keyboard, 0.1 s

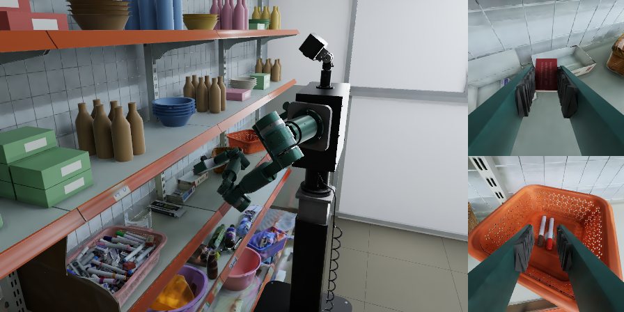R 161 646 2245, -72 58 39, 48 1 88, 28. L -176 669 1615, -58 55 60, 71 0 70, 24. Camera 779, 0 34 94, 100 0 0

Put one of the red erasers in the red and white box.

L> a3 f2 w4 e1 x24
